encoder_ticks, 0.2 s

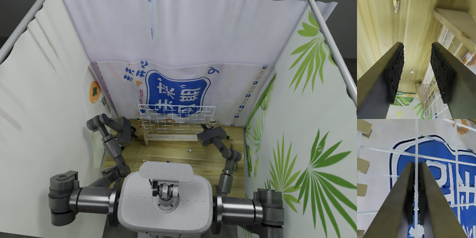R joints 108 -99 -81 -96 24 60 141, 591 -183 255, 81 37 -46, -42 91 -2, 2. L joints 48 103 62 97 5 -131 98, 460 251 247, 11 -38 -92, 98 19 4, 26. Camera -159 -36 1514, 53 1 -85, 7 -100 2
3279,920,1130,956,2316,2736,3650,2,2593,3222,2749,3149,2109,557,3160,26

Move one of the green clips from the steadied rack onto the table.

3279,920,1130,956,2316,2736,3650,0,2572,3216,2746,3128,2113,557,3158,26
